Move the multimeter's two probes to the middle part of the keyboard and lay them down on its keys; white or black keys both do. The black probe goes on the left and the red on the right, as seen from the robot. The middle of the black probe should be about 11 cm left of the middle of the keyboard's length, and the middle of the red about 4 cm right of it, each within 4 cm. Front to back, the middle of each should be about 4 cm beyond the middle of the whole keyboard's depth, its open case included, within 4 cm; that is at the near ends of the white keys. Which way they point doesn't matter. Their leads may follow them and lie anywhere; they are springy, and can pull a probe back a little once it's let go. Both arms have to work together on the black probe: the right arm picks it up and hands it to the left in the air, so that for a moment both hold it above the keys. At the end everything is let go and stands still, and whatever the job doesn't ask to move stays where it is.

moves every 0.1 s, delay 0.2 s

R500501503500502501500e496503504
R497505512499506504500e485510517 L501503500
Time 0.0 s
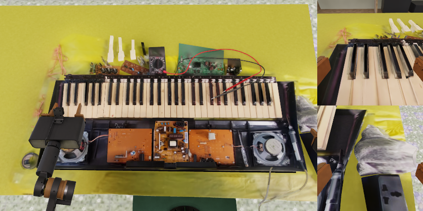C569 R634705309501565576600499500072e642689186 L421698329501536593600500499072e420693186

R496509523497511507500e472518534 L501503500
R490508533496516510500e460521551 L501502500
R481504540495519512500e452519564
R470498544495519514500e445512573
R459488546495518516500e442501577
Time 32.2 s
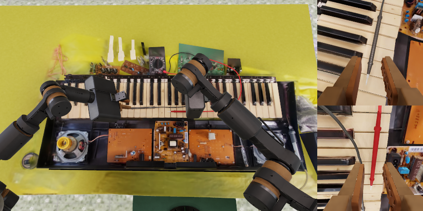C569 R524708331500600500503500400015e569655271 L471710333563576515524500403017e380673262

hold
hold
hold
hold
hold
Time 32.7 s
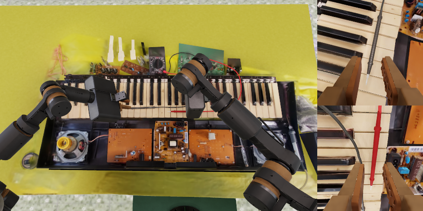C569 R524708331500600500503500400015e569655271 L471710333563576515524500403017e380673262

done
